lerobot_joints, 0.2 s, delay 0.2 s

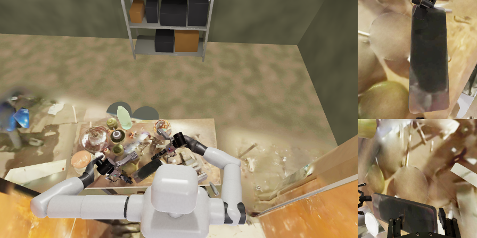R joints 59 13 -80 -74 124 53 -28, 364 143 34, -15 59 -80, 47 -66 -58, 59. L joints -28 96 66 -121 -56 39 -26, 224 305 12, 3 -33 -94, -73 -65 21, 0. Camera -120 -4 1319, 53 1 -85, 5 -100 2
{"right_j1.pos": 59.3, "right_j2.pos": 12.8, "right_j3.pos": -79.9, "right_j4.pos": -73.7, "right_j5.pos": 123.5, "right_j6.pos": 53.5, "right_j7.pos": -28.1, "right_grip.pos": 84, "left_j1.pos": -28.2, "left_j2.pos": 95.5, "left_j3.pos": 65.6, "left_j4.pos": -121.2, "left_j5.pos": -56.5, "left_j6.pos": 39.5, "left_j7.pos": -26.1, "left_grip.pos": 0}

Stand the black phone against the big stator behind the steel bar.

{"right_j1.pos": 60.5, "right_j2.pos": 12.8, "right_j3.pos": -81.6, "right_j4.pos": -75.2, "right_j5.pos": 126.7, "right_j6.pos": 51.3, "right_j7.pos": -30.7, "right_grip.pos": 85, "left_j1.pos": -28.5, "left_j2.pos": 94.9, "left_j3.pos": 65.2, "left_j4.pos": -121.7, "left_j5.pos": -57.1, "left_j6.pos": 40.7, "left_j7.pos": -25.4, "left_grip.pos": 0}
